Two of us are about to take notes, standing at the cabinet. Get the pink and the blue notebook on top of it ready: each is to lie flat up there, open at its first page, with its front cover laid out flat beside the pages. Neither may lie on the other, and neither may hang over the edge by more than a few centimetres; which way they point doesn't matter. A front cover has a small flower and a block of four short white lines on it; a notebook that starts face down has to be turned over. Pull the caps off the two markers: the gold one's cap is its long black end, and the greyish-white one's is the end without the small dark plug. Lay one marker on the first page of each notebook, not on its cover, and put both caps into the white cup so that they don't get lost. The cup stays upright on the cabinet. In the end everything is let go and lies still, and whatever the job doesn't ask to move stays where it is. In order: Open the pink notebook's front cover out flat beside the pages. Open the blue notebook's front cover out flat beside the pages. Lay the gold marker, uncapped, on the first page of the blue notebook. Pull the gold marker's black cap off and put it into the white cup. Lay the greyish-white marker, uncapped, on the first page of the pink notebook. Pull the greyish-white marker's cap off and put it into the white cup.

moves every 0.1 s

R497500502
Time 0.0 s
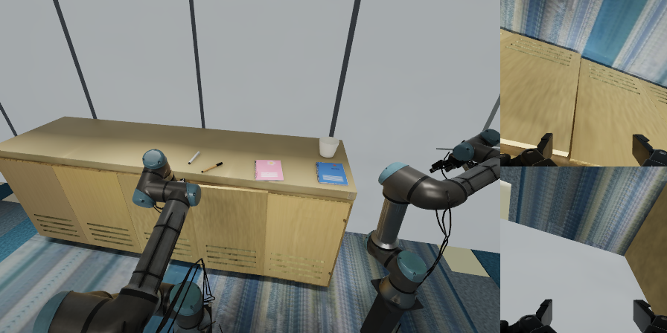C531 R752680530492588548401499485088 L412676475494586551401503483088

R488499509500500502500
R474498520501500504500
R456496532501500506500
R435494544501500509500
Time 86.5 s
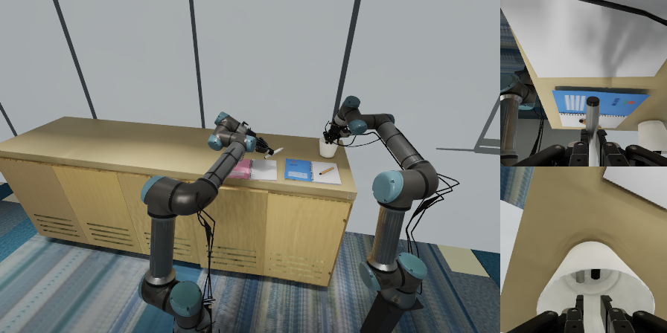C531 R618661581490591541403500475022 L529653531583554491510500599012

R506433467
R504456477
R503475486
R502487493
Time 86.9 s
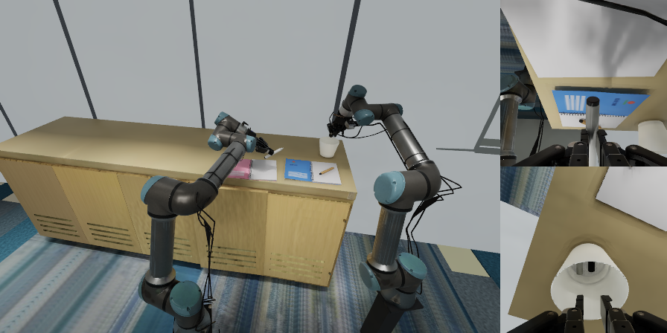C531 R619648575490591541403500475022 L529653531583554491510500599012

R501493496
R501496498
R501498498
R501499499
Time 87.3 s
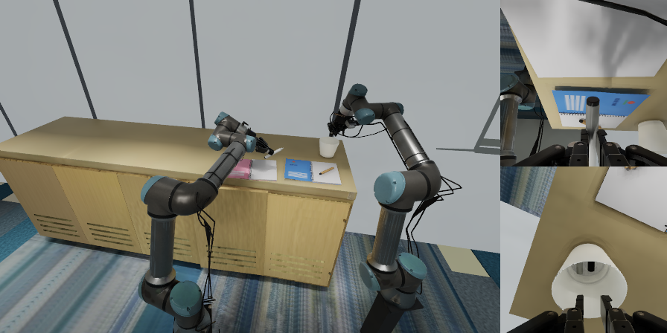C531 R619647574490591541403500475022 L529653531583554491510500599012

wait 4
L500503499499499502490
L501509499497496506490
L501519499494491512490
L500530498491485518490
L498540499489478524490
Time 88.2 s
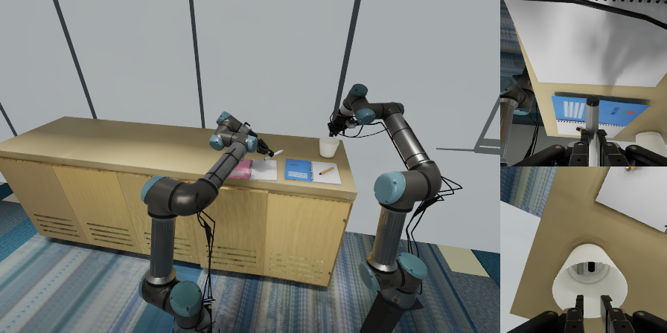C531 R619647574490591541403500475022 L530657531579561494503505600012

L494546500488472528490
L489547501489466531490
L484544503491462531490
L480539505494460530490
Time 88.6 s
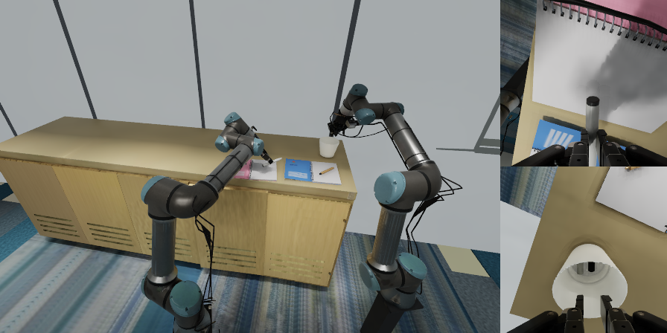C531 R619647574490591541403500475022 L528667531562579506476512596012

L477531506497460527490
L477523507500462523490
L478516506502467518490
L483510505503475513490
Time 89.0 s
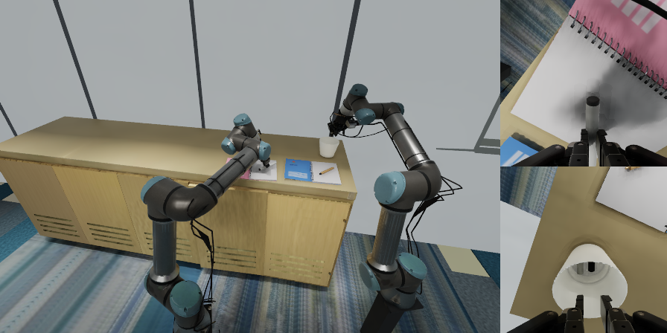C531 R619647574490591541403500475022 L522674533540589521446505584012

L488506503502484508490
L493503502502491504490
L497502501501495502490
hold
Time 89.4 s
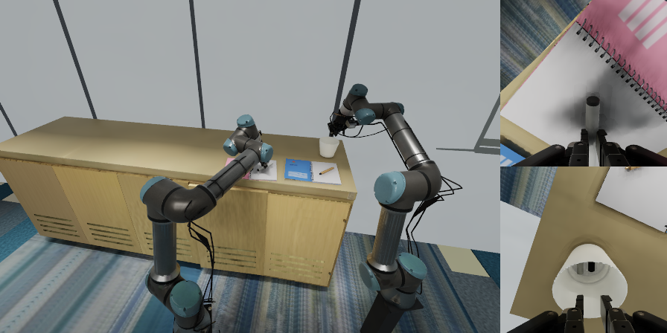C531 R619647574490591541403500475022 L520675533533591526437501578012

hold
hold
hold
hold
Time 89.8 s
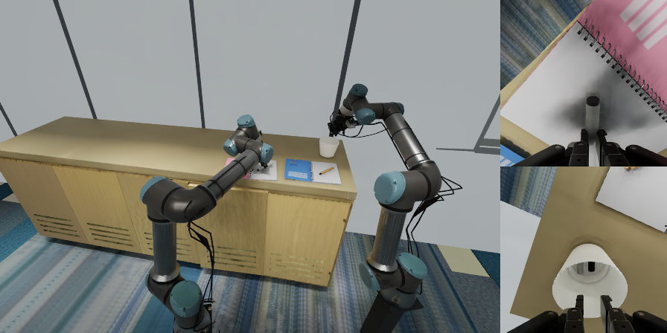C531 R619647574490591541403500475022 L520675533533591527436500577012

hold
L500501499
L499502500
L500503500
L500503500
L500504500
L500504500
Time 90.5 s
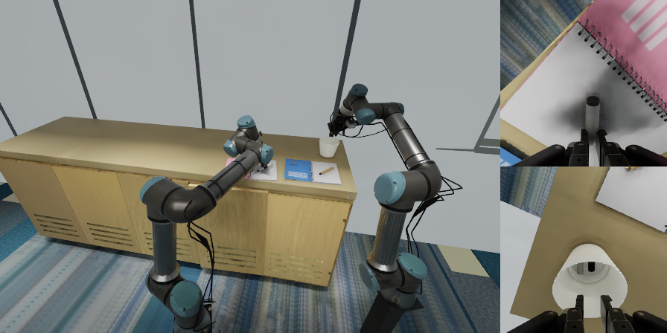C531 R619647574490591541403500475022 L520676533533591527436500577012

L500504500
L500504500
L500504500
L500503500
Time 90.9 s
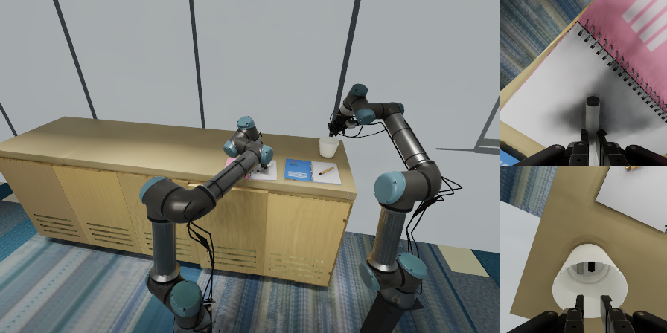C531 R619647574490591541403500475022 L520676533533591527436500577012

L500503500
L499502500
L499502500
L499502500
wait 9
R500499500500500500540 L500500500500500500540
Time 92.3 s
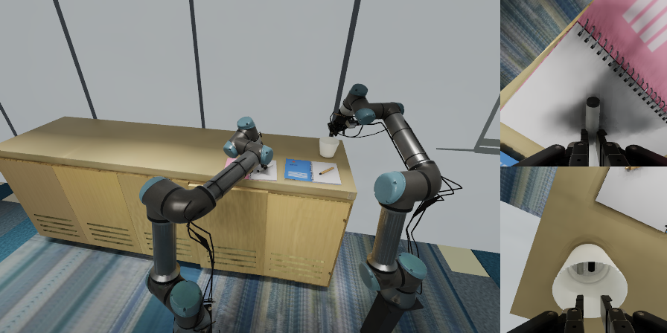C531 R619647574490591541403500475022 L520677533533590527436500577012

R500498500500500500540 L500499500500500500540
R499492498500500500540 L499493499500500500540
R499486497500500500540 L498488497500500500540
R498481496500500500540 L498481497500500500540
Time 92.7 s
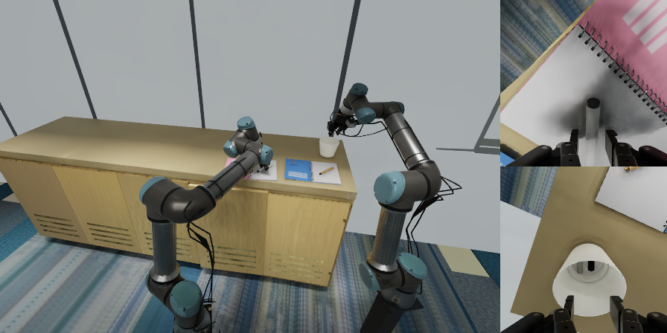C531 R619645574490591541403500475050 L520676533532591527436500577040

R498478495500500500540 L498476496500500500540
R497477495500500500530 L497474495500500500540
R497480495500500500525 L498476496500500500536
R497480495500500500522 L498476495501500500532
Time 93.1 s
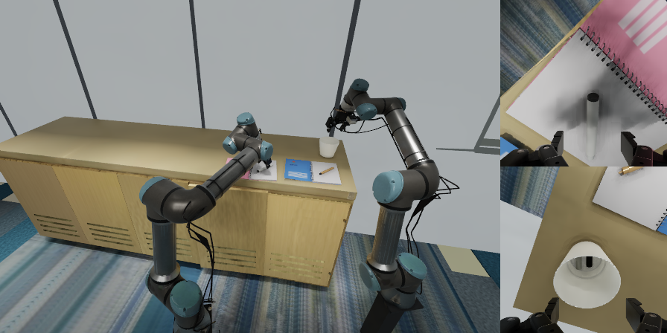C531 R618640573490591541403500475080 L519672532532591526436500577074

R497479495500500500512 L498476495501500500522
R498478495 L498474495501500499507
R498477495 L498473495
R498476495 L498472495
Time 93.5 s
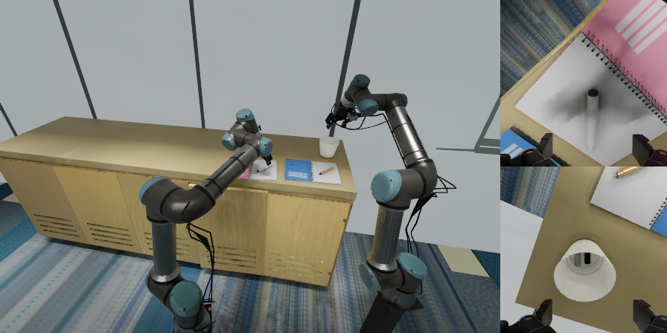C531 R618635572490591541403500475087 L519666531532591526436500577088

R498477495 L499474495
R498483496 L499480496
R498489497 L500486497
R499494499 L500491498
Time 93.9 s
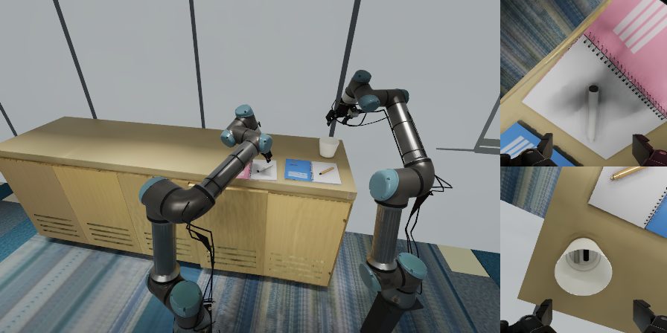C531 R617631571490591541403500475087 L518662530532591526436500577088

R499497499 L501493499
L501495499
L501496500
L501497500
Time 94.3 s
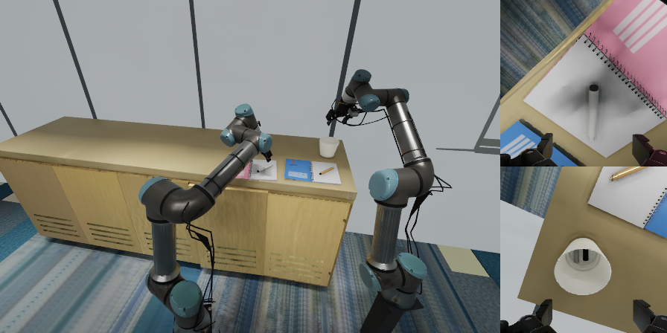C531 R617630571490591541403500475087 L518661530532591527436500577088

L501497500
L501498500
L501498500
L501498500
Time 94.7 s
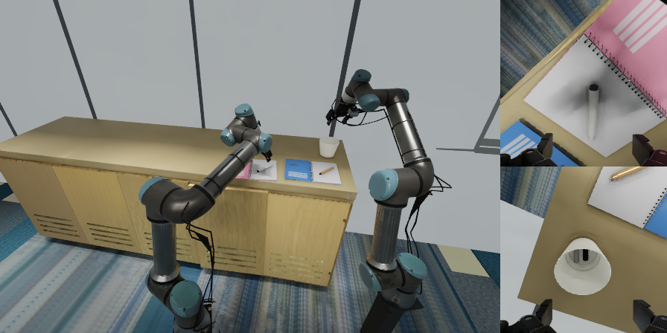C531 R617630570490591541403500475087 L518661530533591527436500577088

L501498500
L501498500
hold
hold
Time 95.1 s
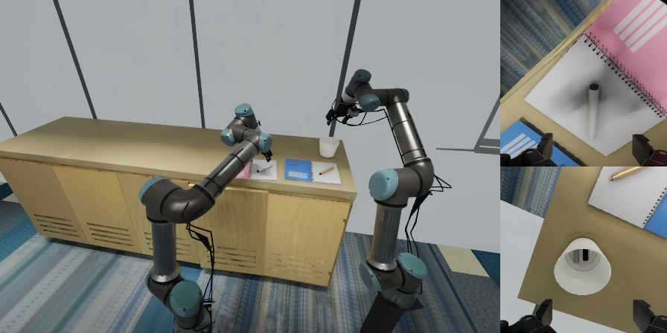C531 R617630571490591541403500475087 L518661530533591527436500577088

hold
hold
hold
hold
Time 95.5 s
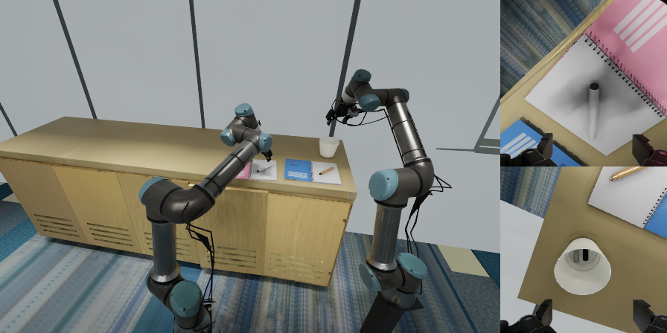C531 R617630571490591541403500475087 L518661530533591527436500577088

done
